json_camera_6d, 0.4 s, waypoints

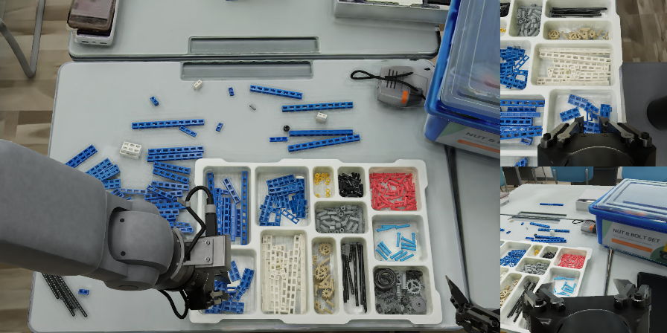R 318 147 868, -23 -52 82, 96 -23 12, 88. L -36 191 969, 34 35 87, 2 93 -38, 20. Camera 997, 0 -38 -93
{"right": {"position": [0.318, 0.147, 0.868], "rotation": [-0.131, -0.820, -0.557, 0.965, -0.234, 0.118], "gripper": 0.088}, "left": {"position": [-0.036, 0.191, 0.969], "rotation": [0.939, -0.148, -0.310, 0.021, 0.926, -0.377], "gripper": 0.020}}

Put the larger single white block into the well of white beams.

{"right": {"position": [0.318, 0.147, 0.868], "rotation": [-0.131, -0.820, -0.557, 0.965, -0.234, 0.118], "gripper": 0.088}, "left": {"position": [-0.041, 0.179, 0.945], "rotation": [0.943, -0.137, -0.303, 0.014, 0.927, -0.375], "gripper": 0.025}}
